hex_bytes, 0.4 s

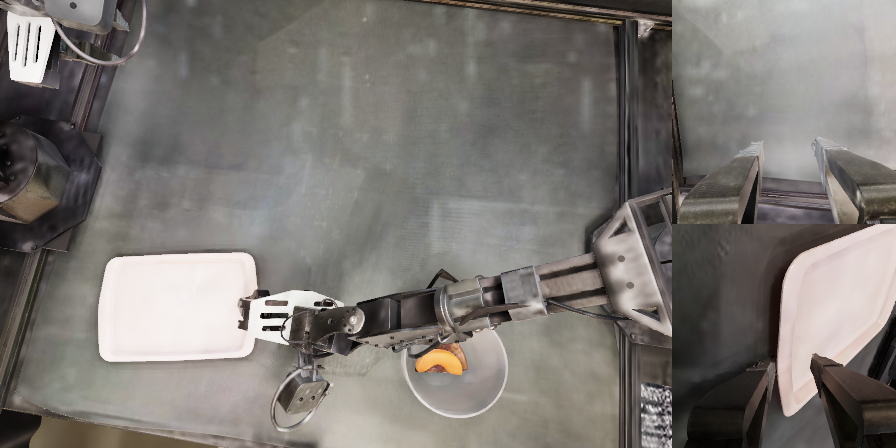R -118 677 52, -69 71 16, -72 -70 -2, 21. L -257 490 342, 38 90 20, -16 28 -95, 33. Camera 698, 0 97 24, 100 0 0

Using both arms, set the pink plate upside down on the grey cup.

804804803800800800AB7800800800800800800805
